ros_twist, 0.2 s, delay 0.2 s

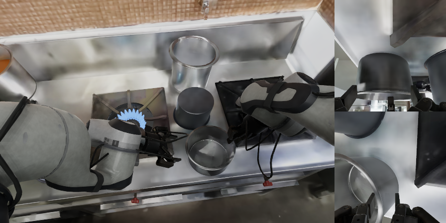R 436 -273 99, -8 32 -94, 7 -94 -33, 35. L 411 -47 107, 6 -78 -63, 100 8 0, 88. Camera 124 10 855, 52 -3 -85, -6 -100 0

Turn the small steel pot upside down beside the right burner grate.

right_twist: {linear: {x: 0.014, y: -0.022, z: -0.016}, angular: {x: 0.35, y: 0.89, z: -1.23}}
right_gripper: {position: 0.073}
left_twist: {linear: {x: -0.011, y: 0.000, z: -0.027}, angular: {x: 0.04, y: 0.02, z: 0.08}}
left_gripper: {position: 0.088}
